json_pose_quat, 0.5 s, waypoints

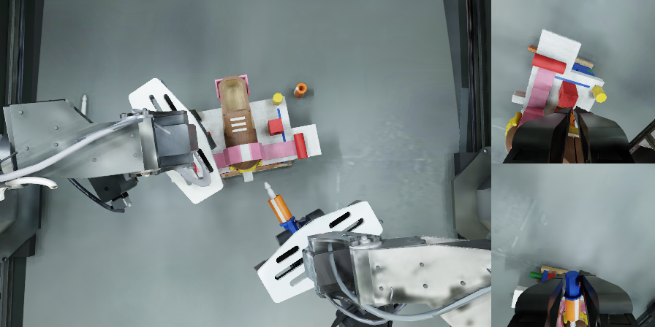R -35 -67 172, 2 16 -99, -49 86 13, 13. L 105 64 162, 16 -8 -98, 85 52 10, 0. Camera 24 -4 714, 7 0 -100, 0 -100 -1
{"right": {"position": [-0.035, -0.067, 0.172], "rotation": [0.029, -0.253, 0.964, 0.076], "gripper": 0.013}, "left": {"position": [0.105, 0.064, 0.162], "rotation": [0.090, 0.491, 0.867, 0.004], "gripper": 0.000}}

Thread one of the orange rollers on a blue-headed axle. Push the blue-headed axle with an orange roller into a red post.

{"right": {"position": [0.016, -0.067, 0.123], "rotation": [-0.011, -0.083, 0.990, 0.111], "gripper": 0.000}, "left": {"position": [0.102, 0.065, 0.155], "rotation": [0.090, 0.492, 0.866, 0.003]}}
